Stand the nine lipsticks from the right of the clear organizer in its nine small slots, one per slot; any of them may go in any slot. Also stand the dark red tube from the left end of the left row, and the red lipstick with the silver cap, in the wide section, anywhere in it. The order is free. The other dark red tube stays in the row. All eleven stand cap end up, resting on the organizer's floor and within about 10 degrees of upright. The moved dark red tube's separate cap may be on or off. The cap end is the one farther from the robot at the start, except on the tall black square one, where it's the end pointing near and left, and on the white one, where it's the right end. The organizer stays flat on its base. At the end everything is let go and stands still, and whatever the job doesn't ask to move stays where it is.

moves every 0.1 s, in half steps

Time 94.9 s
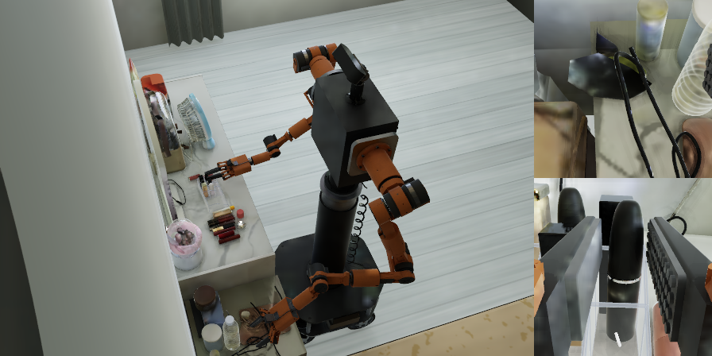C549 R430942634408506462462496592022e563891694 L486947445431568476470503595072e618895483 E500550

R519484520
R520474523501506496500
R521466521500512492500
R516454530500520485500
R511446539500526479500
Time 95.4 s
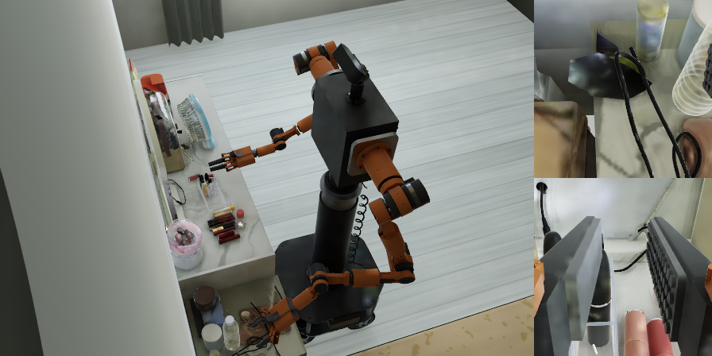C549 R434932641405514473473498596022e574887693 L486947445431568476470503595072e618895483 E500550

R499456531502522473500
R490476526504518466500
R478500516507510456500
R467512507507504450500
R460518507508502446500
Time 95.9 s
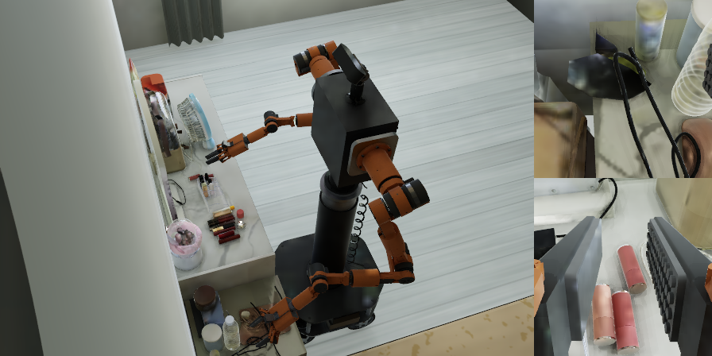C549 R429930646416552486484500599022e572890680 L485947445431568476470503595072e618895483 E500550

R455518509509500444500
R456516501511494445508
R454518492511488445508
R454518492508480446506
R454518492507476448500
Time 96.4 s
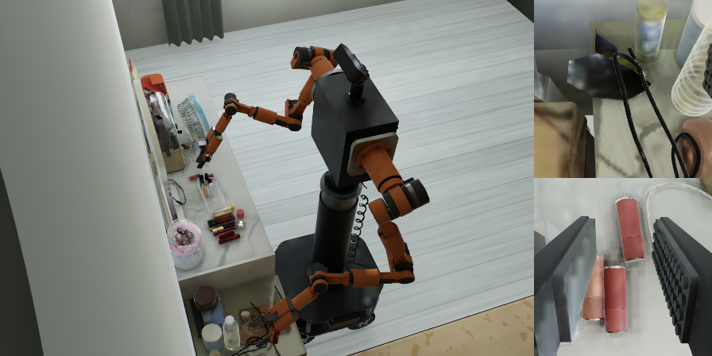C549 R419938646457589486473502596028e525894673 L485947445431568476470503595072e618895483 E500550

R454518494507476450500
R457520497506476452500
R461520497505482464500
R470522495501488475500
R485536493500494487500
